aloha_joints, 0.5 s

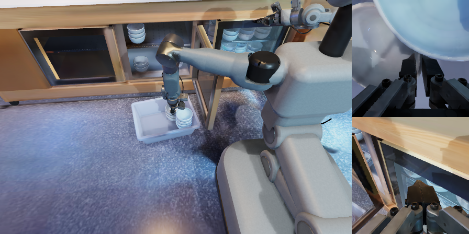R joints -132 -39 98 116 106 -12 19, 574 6 625, 68 61 -41, 67 -74 0, 0. L joints 157 28 -56 -80 -20 1 9, 372 491 104, 24 -2 -97, -97 10 -24, 8. Camera -556 560 1198, 63 -6 -77, -10 -100 0
[2.741, 0.482, -0.972, -1.392, -0.344, 0.011, 0.157, 0.08, -2.304, -0.675, 1.718, 2.019, 1.845, -0.213, 0.328, 0.00]

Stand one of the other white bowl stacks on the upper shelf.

[2.395, 0.282, -0.883, -1.542, -0.184, 0.023, 0.375, 0.00, -2.304, -0.675, 1.718, 2.019, 1.845, -0.213, 0.328, 0.00]
